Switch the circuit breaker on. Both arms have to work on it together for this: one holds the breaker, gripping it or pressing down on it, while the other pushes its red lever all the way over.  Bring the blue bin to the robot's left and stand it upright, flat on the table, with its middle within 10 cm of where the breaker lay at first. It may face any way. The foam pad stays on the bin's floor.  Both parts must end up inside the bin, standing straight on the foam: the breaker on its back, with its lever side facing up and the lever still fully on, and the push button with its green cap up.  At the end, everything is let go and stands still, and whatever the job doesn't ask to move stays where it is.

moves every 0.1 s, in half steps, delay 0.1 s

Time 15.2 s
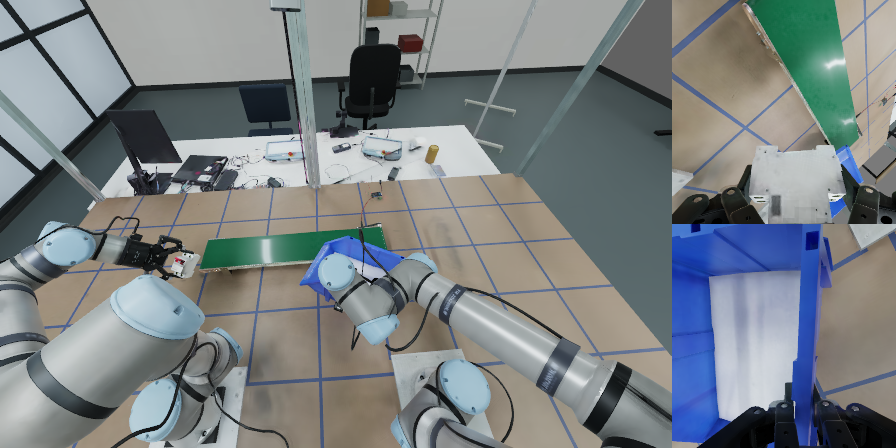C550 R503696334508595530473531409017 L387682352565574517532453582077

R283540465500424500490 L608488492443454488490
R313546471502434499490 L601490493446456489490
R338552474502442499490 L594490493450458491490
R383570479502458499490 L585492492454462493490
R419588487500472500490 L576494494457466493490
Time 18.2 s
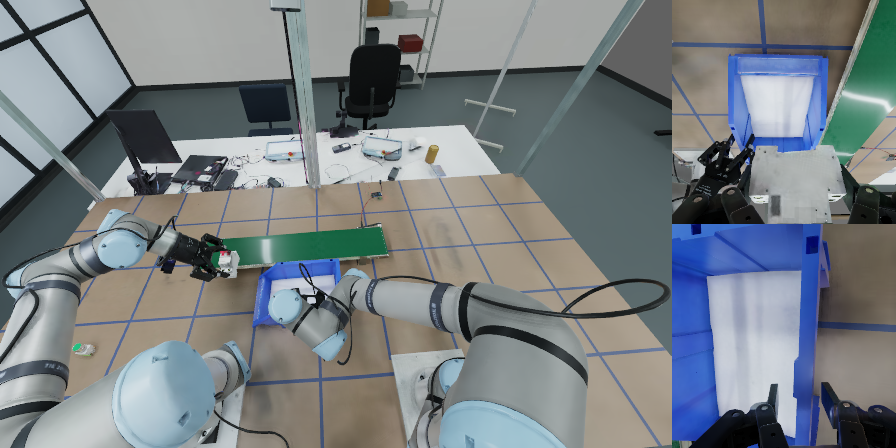C550 R469719328496595531513531406045 L422681351567574506491500600077

R512384476499498508460 L646526499
R521368484495498516460 L656526498
R540366522488496540460 L663528498
R558370559483494559490 L666528498
R579372598474490581465 L663528498
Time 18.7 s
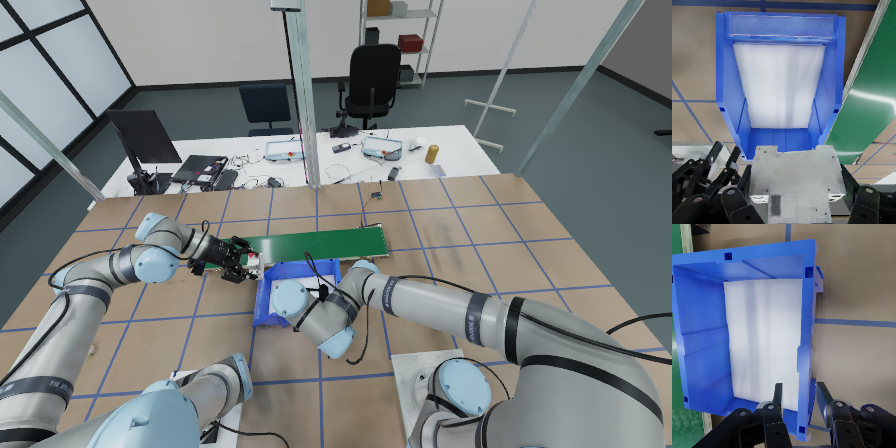C550 R472701327486595527511529405020 L445685351567574506491500600077

R592370626468488596481 L660528498
R600368642464486607495 L650526498
R606364650460486612500 L639524496
R599370644462488605500 L622520497
R591376637465490598500 L607518498
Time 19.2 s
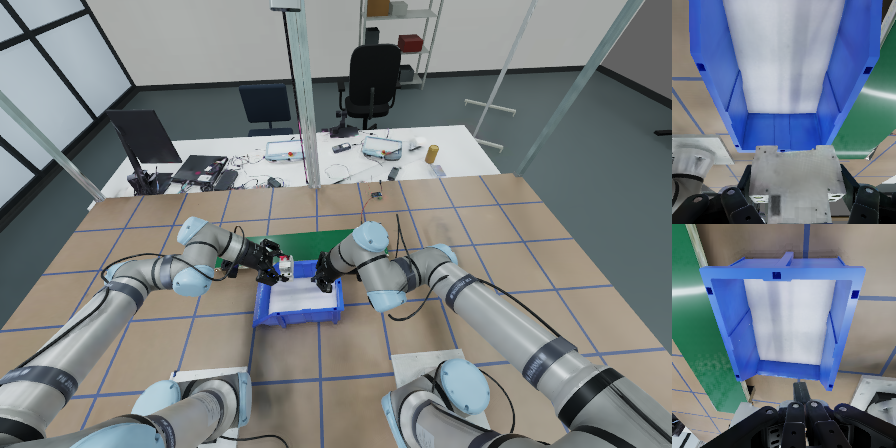C550 R486684345441581504508511401000 L467689351567574506491500600077

R558400617471494583500 L590514499
R529430596477496568500 L576512500
R491468567484498548500 L556510500
R463498544489500531500 L540508499
R456514524493500518500 L526504500
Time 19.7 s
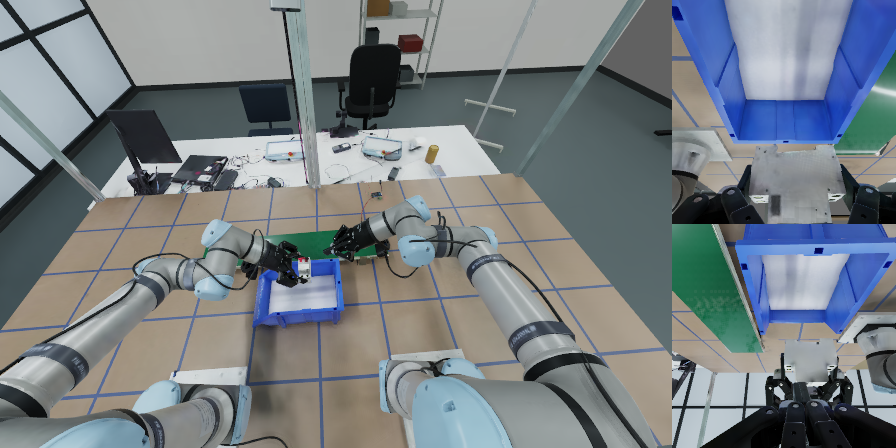C550 R491673359416554493509501400000 L479691350567574506491500600077

R456520511497500510500 L516502501
R467518503 L507500499
R477512500
R487506500
R493504501
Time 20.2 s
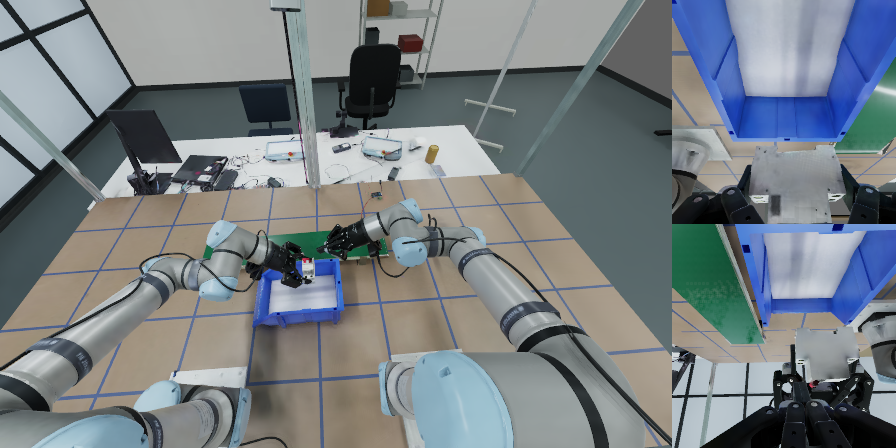C550 R486675361414550492509500400000 L481691350567574506491500600077

R497502500
hold
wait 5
R490502500
R482504499
R463506498
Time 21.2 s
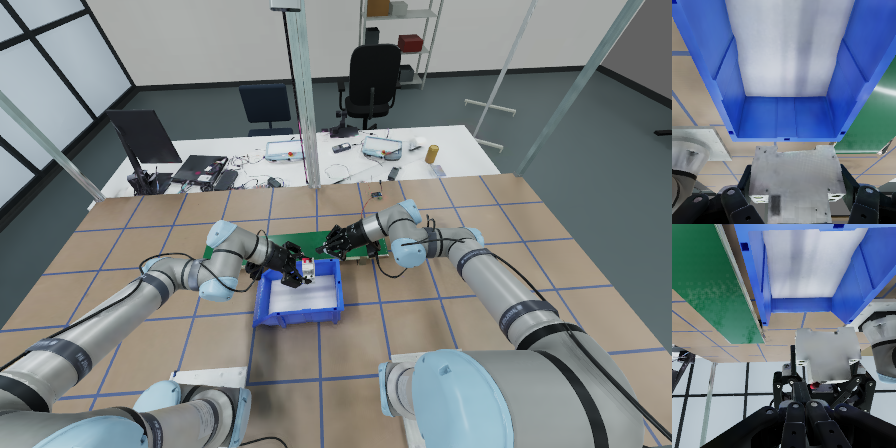C550 R485675361414550492509500400000 L481691350567574506491500600077

R449508496497500500500
R453508491
R462506487
R475504481
R487502477
